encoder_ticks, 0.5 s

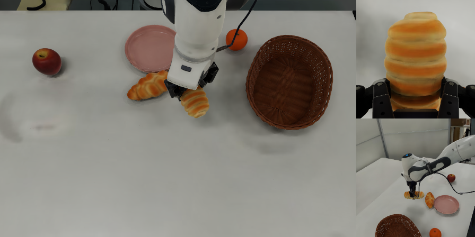R joints 8 19 6 -99 -3 116 -13, 623 146 111, -2 0 -100, 47 -88 -1, 57. Camera 997 120 751, -42 0 -91, -6 100 3
2138,2269,2114,923,2018,3372,1899,57

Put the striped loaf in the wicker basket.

2201,2242,2143,874,2008,3405,2016,16
